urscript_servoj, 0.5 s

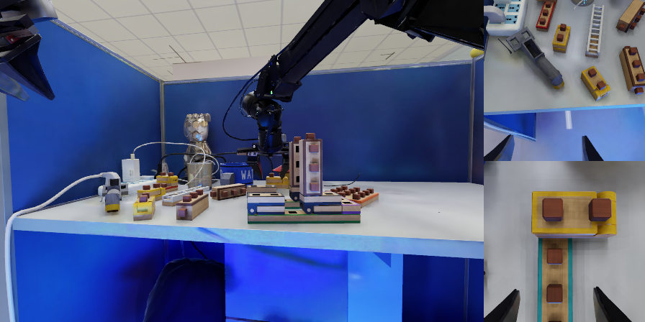R joints 26 138 123 -47 18 31, 541 -97 58, 50 -8 -87, -17 -99 0, 50. L joints -2 44 45 -40 8 8, 263 275 212, 75 -17 -64, -22 -98 0, 45. Camera -54 -23 124, 100 1 -4, 1 -100 -1
servoj([0.4614, 2.4123, 2.1438, -0.8196, 0.3100, 0.5464]) # right
rq_move(111) # right
servoj([-0.0397, 0.7643, 0.7932, -0.7062, 0.1374, 0.1346]) # left
rq_move(125) # left

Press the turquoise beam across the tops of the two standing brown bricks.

servoj([0.4500, 2.4884, 2.1843, -0.7781, 0.3030, 0.5261]) # right
rq_move(108) # right
rq_move(122) # left
